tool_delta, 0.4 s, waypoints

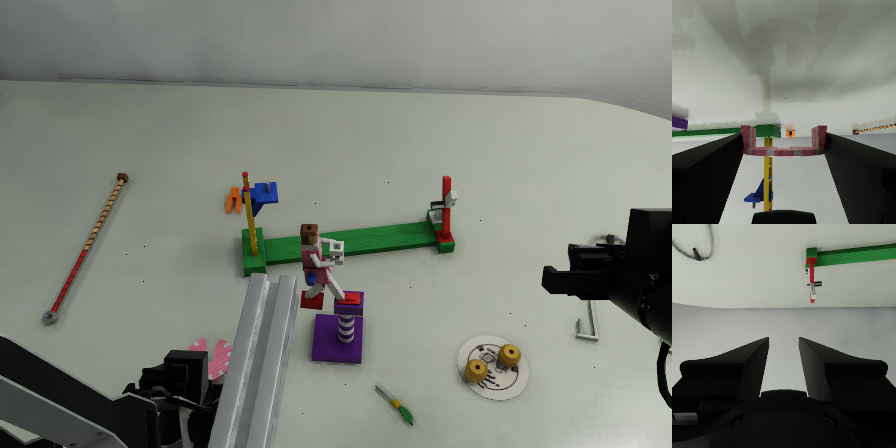R 275 452 365, -6 53 85, -100 -4 -4, 29. L -173 666 343, 0 52 85, -100 -4 2, 65. Camera 708, 0 75 67, 100 0 0

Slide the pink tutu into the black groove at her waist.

R517573526453491480501 L456483494540498518460
